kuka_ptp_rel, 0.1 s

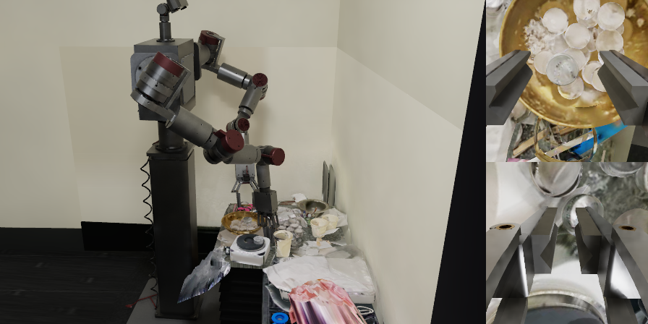R joints 146 -99 -135 -28 27 75 -11, 363 -148 38, 12 -8 -99, 83 -54 14, 14. L joints 20 86 41 -87 -29 30 -67, 256 7 104, 9 -43 -90, -98 -20 0, 53. Camera 416 -1780 955, -9 93 -34, 100 10 0

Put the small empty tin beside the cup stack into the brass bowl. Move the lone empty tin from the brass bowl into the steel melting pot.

R: PTP_REL {A1 -0.15, A2 -0.24, A3 -0.28, A4 0.51, A5 -0.20, A6 -0.70, A7 -0.19}
R: GRIP(13.6)
L: PTP_REL {A1 0.37, A2 0.31, A3 0.38, A4 1.19, A5 -0.13, A6 -0.88, A7 0.31}
L: GRIP(53.2)
